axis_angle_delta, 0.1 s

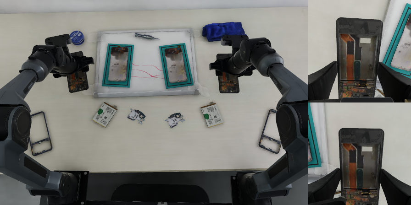R 384 -255 86, 19 1 -98, 0 -100 -1, 69. L 388 295 88, 22 3 -98, 22 -97 2, 69. Camera -2 1 847, 33 1 -94, 1 -100 -1

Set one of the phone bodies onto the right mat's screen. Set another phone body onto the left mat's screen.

right position: 0.8 2.6 1.6; rotation: -0.02 -0.77 0.64 2.3; gripper: 5.8
left position: 1.2 -2.4 1.8; rotation: 0.11 -0.50 -0.86 5.0; gripper: 5.8
